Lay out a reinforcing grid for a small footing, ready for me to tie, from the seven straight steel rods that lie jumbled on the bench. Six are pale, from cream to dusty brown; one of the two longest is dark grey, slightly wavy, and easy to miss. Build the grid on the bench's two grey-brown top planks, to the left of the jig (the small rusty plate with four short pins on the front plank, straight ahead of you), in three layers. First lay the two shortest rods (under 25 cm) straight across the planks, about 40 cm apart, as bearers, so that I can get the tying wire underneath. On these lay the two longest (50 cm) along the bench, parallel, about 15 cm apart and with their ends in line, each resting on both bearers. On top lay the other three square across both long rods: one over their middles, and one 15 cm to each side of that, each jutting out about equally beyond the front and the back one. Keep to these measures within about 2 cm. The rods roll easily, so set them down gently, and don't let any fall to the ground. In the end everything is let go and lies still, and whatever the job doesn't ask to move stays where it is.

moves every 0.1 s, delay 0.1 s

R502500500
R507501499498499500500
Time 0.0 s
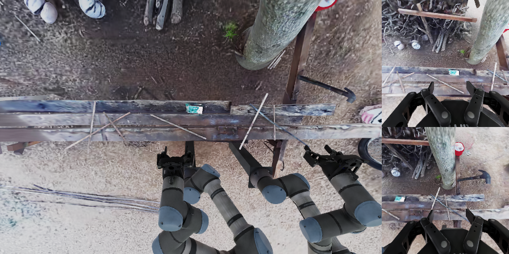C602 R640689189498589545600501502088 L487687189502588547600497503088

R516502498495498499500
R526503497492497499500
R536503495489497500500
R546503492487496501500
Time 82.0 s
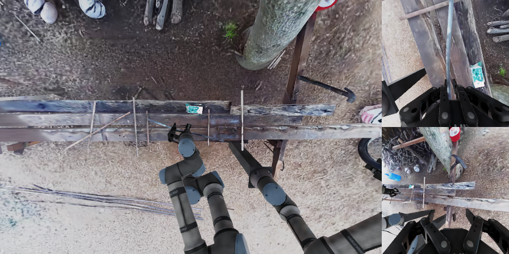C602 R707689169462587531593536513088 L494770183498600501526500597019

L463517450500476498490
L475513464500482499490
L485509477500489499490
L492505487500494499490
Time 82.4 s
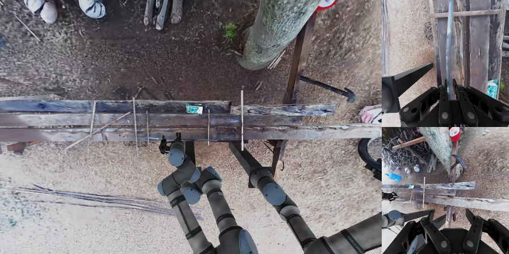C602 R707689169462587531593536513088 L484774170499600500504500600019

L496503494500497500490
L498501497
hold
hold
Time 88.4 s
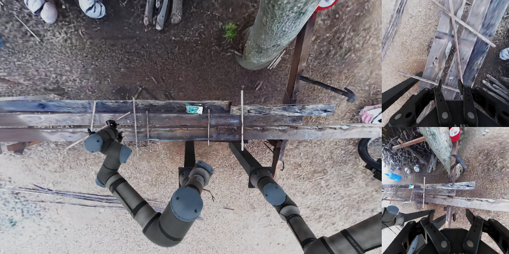C602 R707689169462587531593536513088 L392764192497600499466500594047

L399524485499490500500
L402527480499490500500
L415526479499491500500
L432522481500493500500
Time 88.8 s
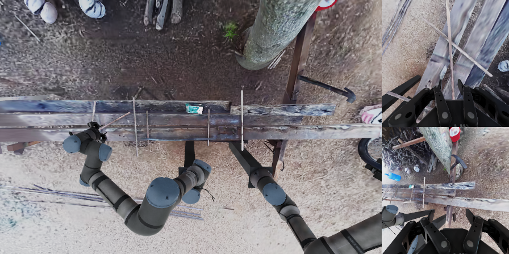C602 R707689169462587531593536513088 L366770188497600499457500590047

L452517485500495500500
L471511490500497500500
L485506494
L493503497
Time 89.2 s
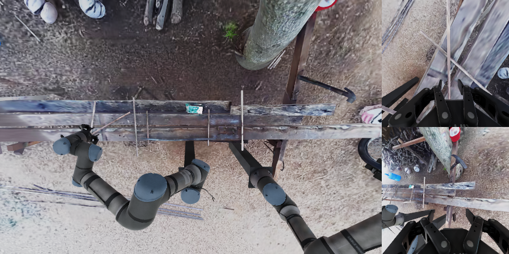C602 R707689169462587531593536513088 L353774184497600498453500588047

L497501498
L498501499
hold
hold
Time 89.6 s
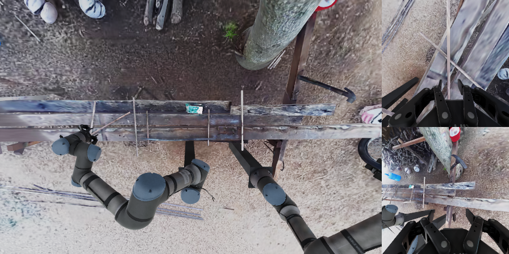C602 R707689169462587531593536513088 L352775183497600498452500588047

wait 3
L501504500
L501508500
L501513500
L501516500
L501518500
L501519500
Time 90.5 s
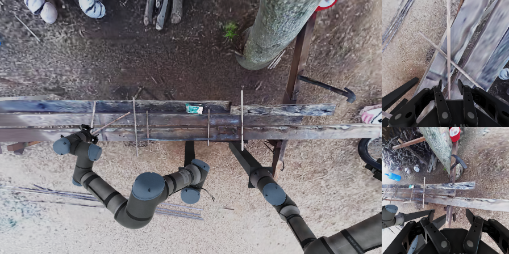C602 R707689169462587531593536513088 L352777183497600498452500588047

L501519500
L501519500
L500517500
L500515500
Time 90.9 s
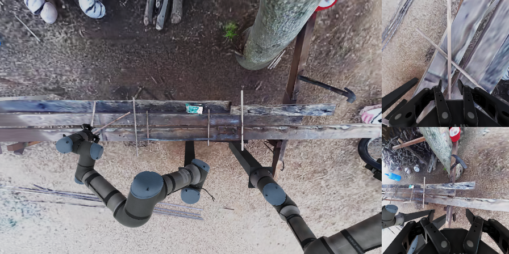C602 R707689169462587531593536513088 L352782183497600498452500588047

L500512500
L500510500
L500508500
L500506500
